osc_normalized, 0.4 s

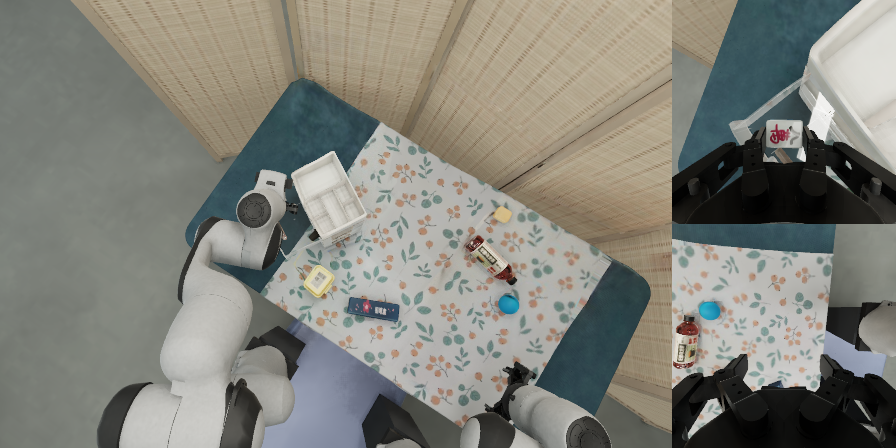R 332 -249 316, 0 -2 -100, -100 -2 0, 85. L 439 468 186, 23 16 -96, 36 -93 -7, 41. Camera 316 193 1241, 15 9 -98, 54 -84 0

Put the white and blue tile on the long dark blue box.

[0.000, 0.000, 0.000, 0.000, 0.000, 0.000, -1.00, -0.199, -0.360, 0.254, 0.000, 0.000, 0.000, 0.41]
